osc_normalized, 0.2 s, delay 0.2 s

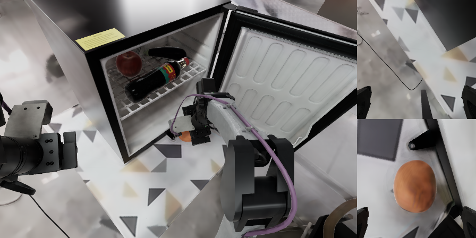R 424 -172 114, 32 10 -94, 94 11 33, 90. L 272 202 319, 49 3 -87, 2 -100 -2, 90. Camera 53 -3 697, 58 -18 -80, -18 -98 8

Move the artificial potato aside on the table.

[0.085, -0.031, -0.119, -0.109, -0.040, -0.042, -1.00, 0.000, 0.000, 0.000, 0.000, 0.000, 0.000, -1.00]
